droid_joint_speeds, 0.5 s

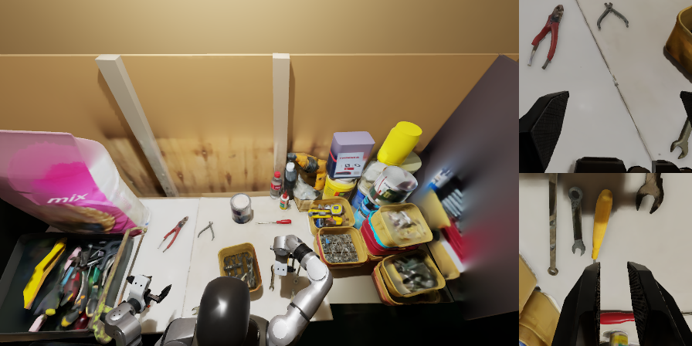R joints -98 -61 100 11 -16 -41 60, 297 -175 107, 11 -14 -98, 13 98 -12, 18. L joints 23 39 73 -46 -19 72 -79, 160 291 187, 76 -27 -59, -31 -95 4, 82. Camera -50 -61 1051, 66 0 -75, 3 -100 2

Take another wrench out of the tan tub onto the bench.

[-0.11, 0.55, -0.03, 0.00, 0.28, 0.25, 0.32, 0.77, 0.00, 0.00, 0.00, 0.00, 0.00, 0.00, 0.00, 0.00]
